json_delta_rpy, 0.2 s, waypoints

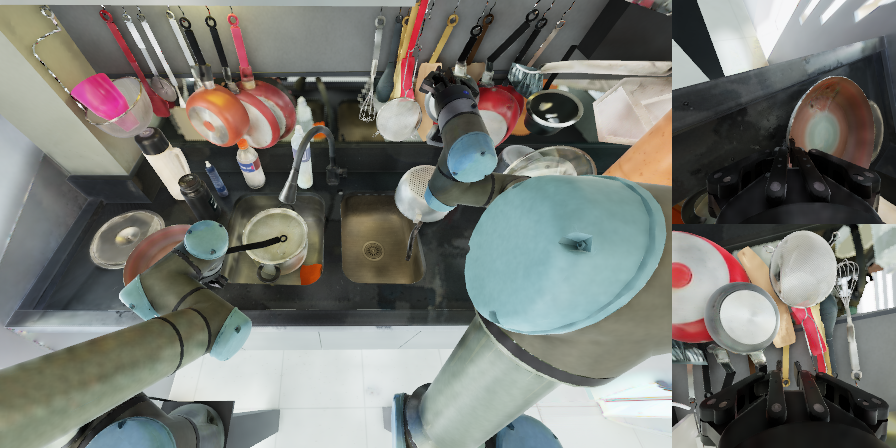R 728 -267 428, 100 -6 -1, 6 98 19, 22. L 371 360 38, 12 41 -90, 39 82 43, 4. Camera 79 0 758, 55 -2 -83, -1 -100 2

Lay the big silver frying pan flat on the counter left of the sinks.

{"right": {"position": {"x": -0.3, "y": 0.2, "z": 0.2}, "rotation": {"roll": 0.0, "pitch": 0.0, "yaw": -0.1}, "grip": 0.26}, "left": {"position": {"x": -0.2, "y": 0.0, "z": -3.2}, "rotation": {"roll": 0.3, "pitch": -0.5, "yaw": 0.0}, "grip": 0.00}}
